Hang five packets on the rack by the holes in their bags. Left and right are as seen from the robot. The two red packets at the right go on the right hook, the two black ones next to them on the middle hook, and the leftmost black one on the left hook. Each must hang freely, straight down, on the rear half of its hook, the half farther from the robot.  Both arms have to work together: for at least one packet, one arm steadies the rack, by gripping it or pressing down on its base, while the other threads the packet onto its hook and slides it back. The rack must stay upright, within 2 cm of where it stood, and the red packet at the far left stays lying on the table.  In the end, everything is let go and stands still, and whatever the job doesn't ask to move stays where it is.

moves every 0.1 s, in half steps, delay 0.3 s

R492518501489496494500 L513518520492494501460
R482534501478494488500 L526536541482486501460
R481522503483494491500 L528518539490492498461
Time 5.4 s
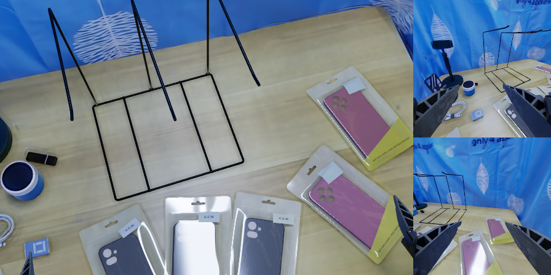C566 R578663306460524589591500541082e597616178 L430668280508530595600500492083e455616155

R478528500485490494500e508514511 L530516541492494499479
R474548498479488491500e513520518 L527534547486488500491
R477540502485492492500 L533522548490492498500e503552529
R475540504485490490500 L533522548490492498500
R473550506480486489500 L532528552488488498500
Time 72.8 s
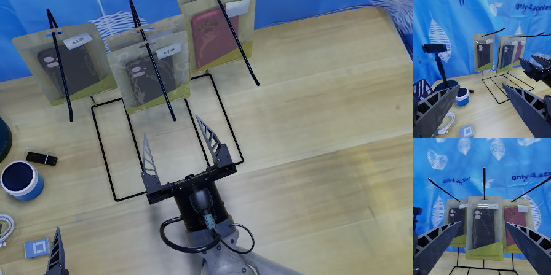C566 R487662328465461585592500538081e576660242 L438668288503522597600500497082e447617157

R506508485498498500500
R506508491
R503506494
R501504496
R500504498
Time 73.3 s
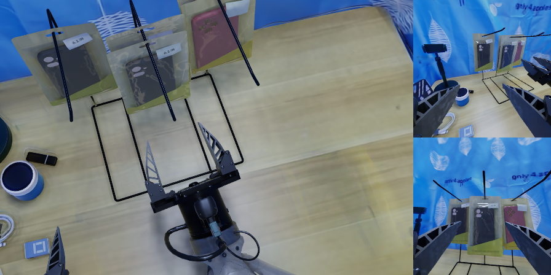C566 R488663325464462585592500539081e578660241 L438668288503522597600500497082e447617157

R500504498
R500504498
R500504498
hold
hold
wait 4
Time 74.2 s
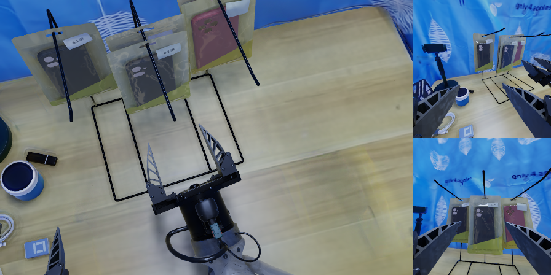C566 R488663325463462585592500540081e578660241 L438668288503522597600500497082e447617157

hold
hold
hold
hold
hold
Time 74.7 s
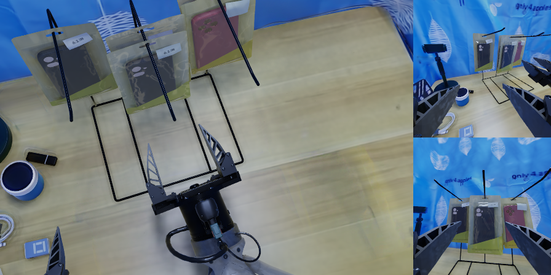C566 R488664325463462585592500540081e578660241 L438668288503522597600500497082e447617157

hold
hold
hold
hold
hold
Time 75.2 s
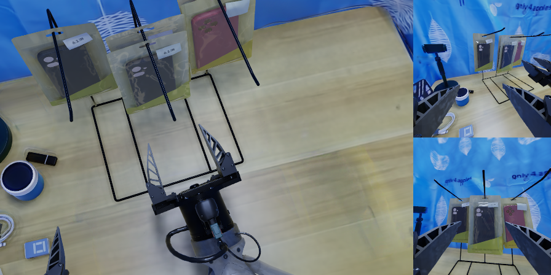C566 R488664325463462585592500540081e578660241 L438668288503522597600500497082e447617157

done
